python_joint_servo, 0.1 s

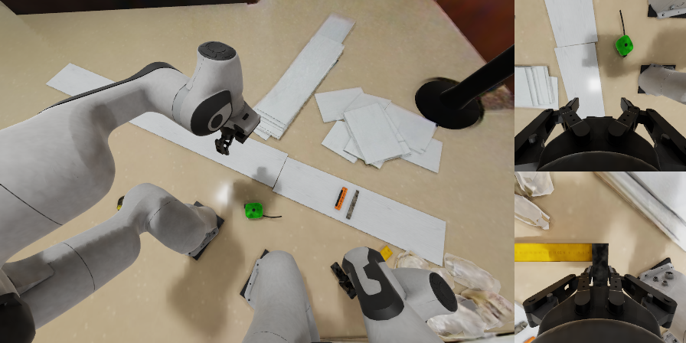R joints -43 -17 -11 -170 -22 140 36, 139 -428 93, -26 5 -97, -86 45 25, 30. L joints -1 -40 -1 -155 0 111 44, 316 192 288, -6 1 -100, -100 1 6, 85. Camera 113 -41 830, 28 18 -94, 54 -84 0
right.servo_j([-0.748, -0.301, -0.201, -2.972, -0.376, 2.443, 0.631])
right.gripper.move(0.030)
left.servo_j([-0.011, -0.693, -0.017, -2.701, -0.003, 1.944, 0.770])
left.gripper.move(0.085)

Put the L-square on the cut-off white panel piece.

right.servo_j([-0.750, -0.313, -0.200, -2.974, -0.370, 2.437, 0.625])
right.gripper.move(0.000)
